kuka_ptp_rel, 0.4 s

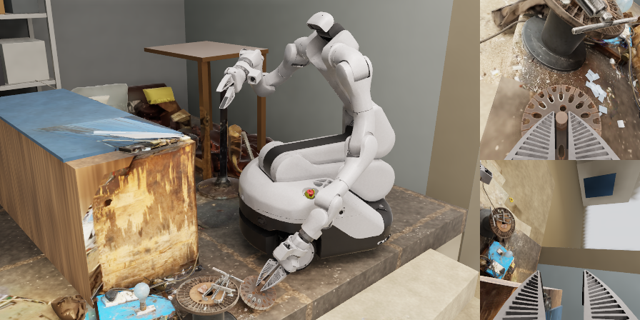R joints -41 -51 -14 -156 -30 -15 55, 447 47 715, 61 72 -34, 22 26 94, 64. L joints 64 8 -26 -74 -24 38 -19, 398 391 84, 61 -13 -78, 38 -82 42, 17. Base. Camera 943 1819 1133, -29 -89 -34, -95 31 0

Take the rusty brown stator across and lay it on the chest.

R: GRIP(64.3)
L: PTP_REL {A1 6.86, A2 -1.93, A3 -3.82, A4 -20.16, A5 -4.58, A6 13.22, A7 4.47}
L: GRIP(0.0)
